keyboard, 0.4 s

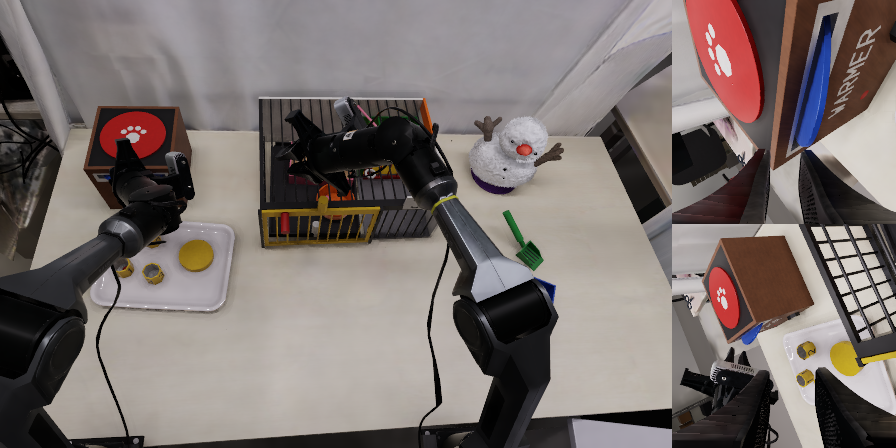R -16 590 446, -70 65 29, 57 76 -32, 25. L -321 689 460, -54 57 62, 12 78 -61, 16. Camera 867, 9 87 48, 99 -10 0

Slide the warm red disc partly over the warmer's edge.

L> a35 r12 w38 k4 e2 l7 x7
